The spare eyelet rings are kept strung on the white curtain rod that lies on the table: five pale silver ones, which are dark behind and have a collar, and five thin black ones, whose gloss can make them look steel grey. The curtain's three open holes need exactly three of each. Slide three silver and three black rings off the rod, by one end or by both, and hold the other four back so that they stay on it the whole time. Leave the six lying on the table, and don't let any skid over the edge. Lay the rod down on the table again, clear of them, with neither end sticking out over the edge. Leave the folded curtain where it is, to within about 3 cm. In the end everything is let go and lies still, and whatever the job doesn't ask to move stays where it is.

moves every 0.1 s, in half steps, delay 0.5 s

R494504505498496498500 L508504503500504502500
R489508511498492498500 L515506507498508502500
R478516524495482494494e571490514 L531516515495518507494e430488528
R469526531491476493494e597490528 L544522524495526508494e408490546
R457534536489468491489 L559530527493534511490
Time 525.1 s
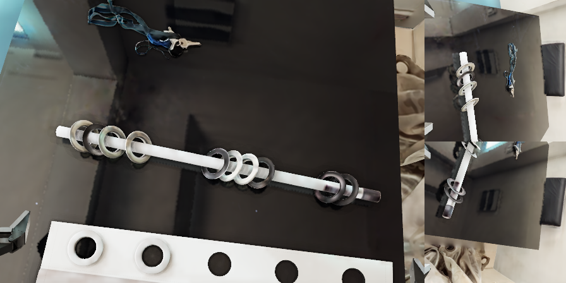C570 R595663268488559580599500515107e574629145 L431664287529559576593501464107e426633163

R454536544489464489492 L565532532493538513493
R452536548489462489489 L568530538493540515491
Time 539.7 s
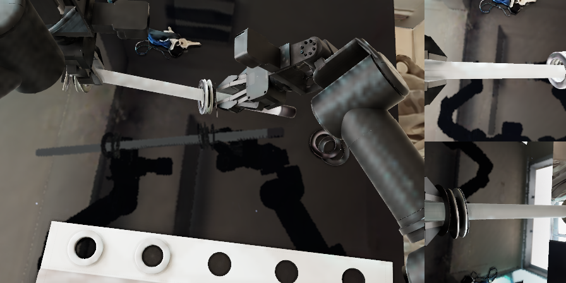C570 R515688339431572503503499600022e584635258 L460670340511599500497501400021e406613273

R576492469499500462490 L576576471497502464490
R562484472497502466490 L568564474495502466490
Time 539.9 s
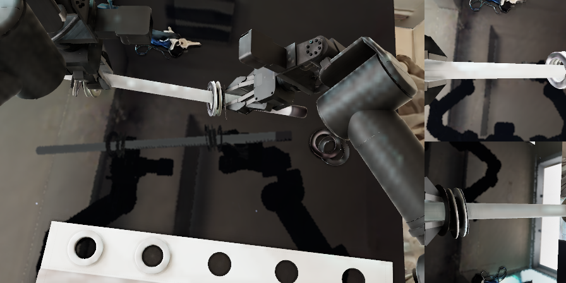C570 R521688337437577503504499600022e587635256 L464674339519598501497501400021e406616272

R550478478497502470490 L560552479493502468490
R533464491500500474490 L543526490496502474490
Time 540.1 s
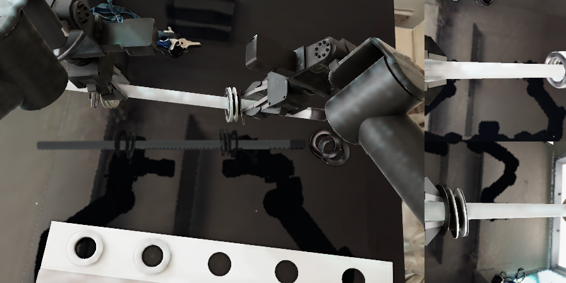C570 R529687335447585504506499600022e593633255 L471680337531595499495501400021e406621269

R520454498498500480490 L532506497496502480490
R512454505501500486490 L521492506499500486490
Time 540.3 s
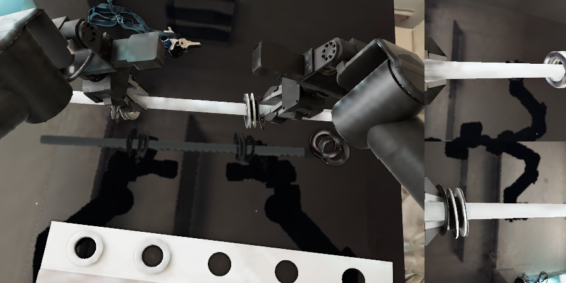C570 R538686332459591503506499600022e597631254 L479687335544590499494501400022e408627266

R509462507499500490490 L517492509499500490490
R509478509499500494490 L515498511
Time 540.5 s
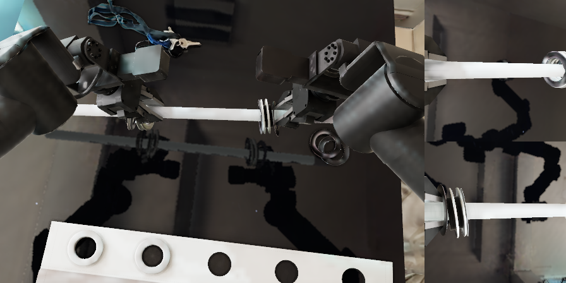C570 R544685329470595503508500600022e600628255 L486692332554584497493501400022e410631264

R511488509500502496490e505476512 L515502513500502498490
R515496509e507478509 L517502513
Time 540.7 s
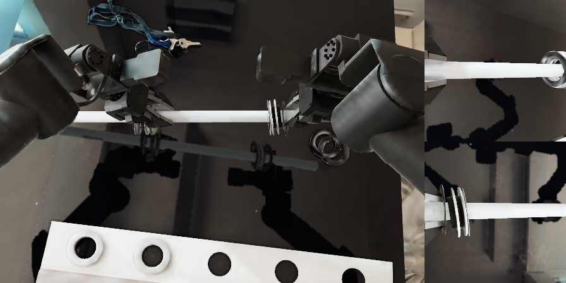C570 R548680328480598502508500600022e601624257 L491693332563578495492500400022e412634263

R517496509 L519504514500504500490
R517498511500502498490 L519504514
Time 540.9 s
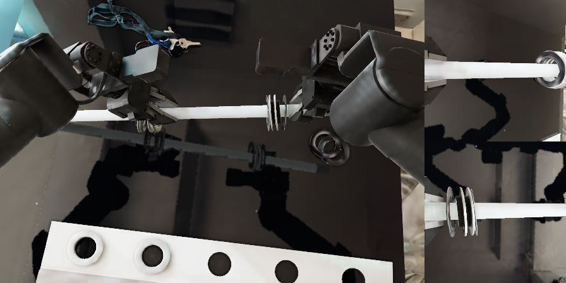C570 R548677329483599502509499600022e601622258 L492692333565576495492500400022e413634264

R519498510 L520502516500504500490
R525492514500504496490 L526498522500504498490
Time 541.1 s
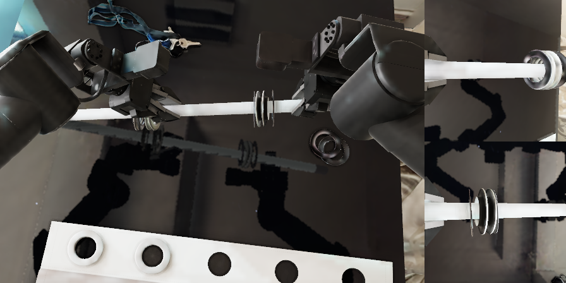C570 R549675330485599502509499600022e601620260 L493692334566575495492500400021e414634265

R530486517498506496490 L534492525500504498490
R536482521498506496490 L539488531500504498490
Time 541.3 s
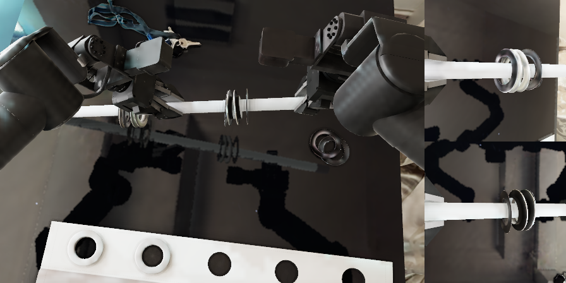C570 R551674331485599502510499600022e602618260 L495691336567574494491500400021e416634266

R538480523500506496490 L541488533500506496490
R540474523500504496490e511466509 L545482530500506496490
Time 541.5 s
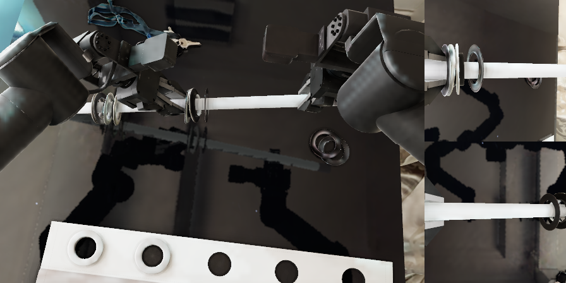C570 R552674333486599503510499599022e602617261 L497691338567574493490500401021e419634268

R542468520498504496490e513460509 L547478528500504498490
R546460516499504494490 L548470522500504498490
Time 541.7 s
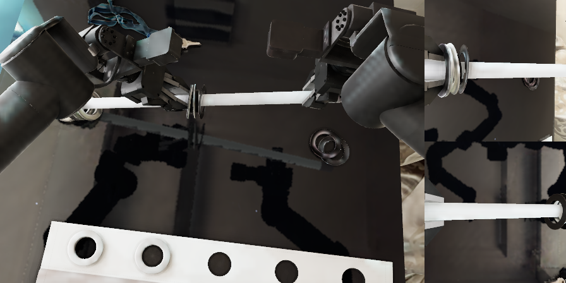C570 R554673334486599503512499599022e602617261 L499691340567574492489500401021e422634270

R543458510 L547466514500504496490
R533468505 L537474507
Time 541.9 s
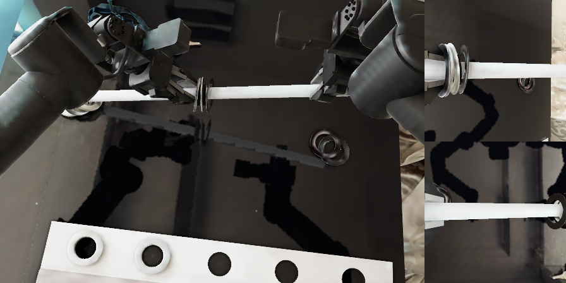C570 R558671336488599503514499599022e602615262 L502689343568573491487500401021e426633273

R524478502 L526482502
R512490499e508480501 L514492499
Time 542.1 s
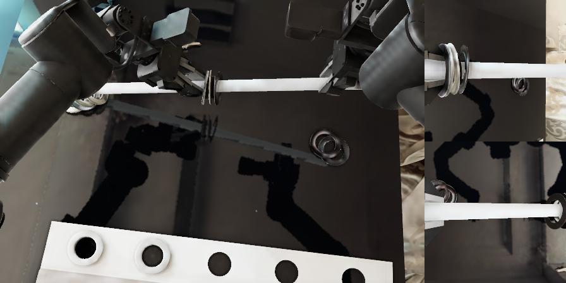C570 R563667339489599502515499599022e604611263 L508687347569572490485500401021e432631277

R506498497e504484502 L506498499
R504500498 L504502498
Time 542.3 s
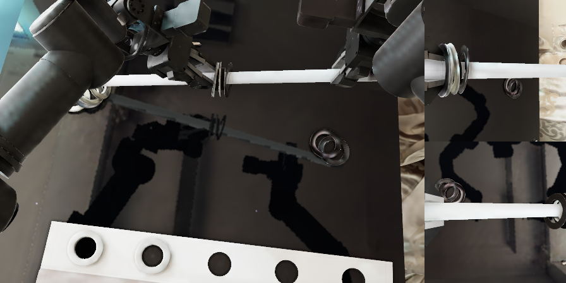C570 R566664340490599503516499599022e604608263 L511684348569571489485500401021e435630278

R504502498 L504502498
R504502498 L504504498
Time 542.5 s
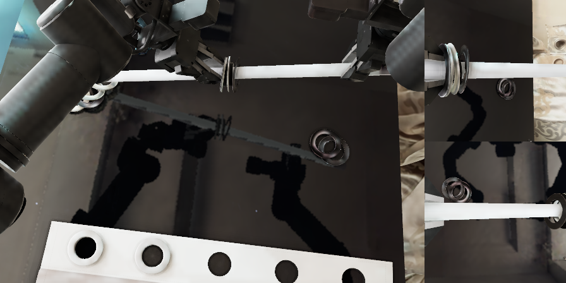C570 R569661341491600503516499599022e606606263 L514681349570571489484500401021e437629280

R504502498 L504504498
R504502498 L504504500
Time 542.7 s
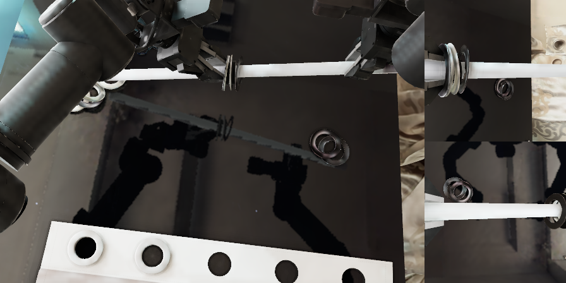C570 R569660341490599503516499599022e607605263 L515680349570571488484500401021e438629280

L502502500
hold
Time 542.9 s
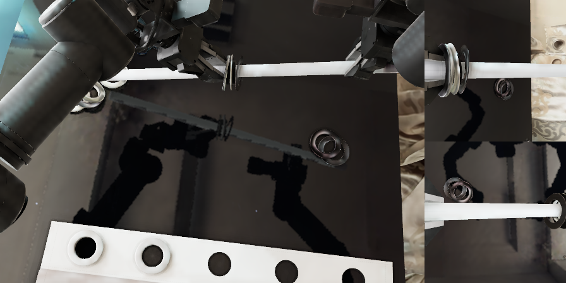C570 R569660341490599503516499599022e607604263 L515680349570571488484500401021e438629280

hold
hold
